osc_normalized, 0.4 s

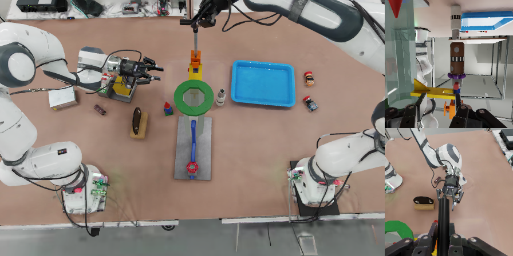R 412 -8 527, 5 61 -79, 100 -7 0, 17. L 420 154 237, -24 -97 0, 97 -24 0, 41. Camera -194 11 1120, 37 1 -93, -3 -100 -2

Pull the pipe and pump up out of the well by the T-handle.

[-0.117, 0.008, -0.017, 0.000, 0.000, 0.000, 1.00, 0.000, 0.000, 0.000, 0.000, 0.000, 0.000, 0.04]
